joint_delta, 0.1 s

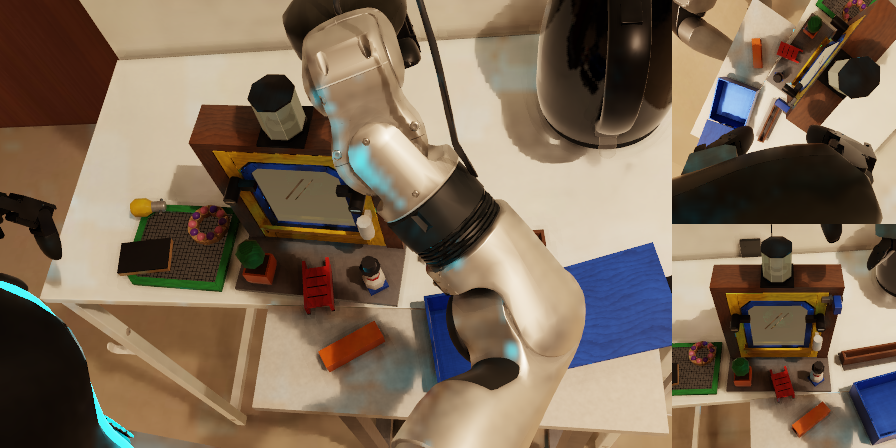R joints -73 -33 31 -1 -46 23 70, 349 -54 280, -9 6 -99, 79 61 -3, 53, tips -32 50 128, -30 111 124, -56 44 54. L joints 24 72 28 -8 -3 -15 -37, 212 270 170, -14 -32 -94, 92 -39 -1, 32, tips 7 67 131, 4 106 135, 43 41 59. Camera 22 -196 708, 44 27 -86, 21 -96 -20

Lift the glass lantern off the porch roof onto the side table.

R443557532573490485479508i500500500m500500500 L500500500500500500500497t500500500i500500500
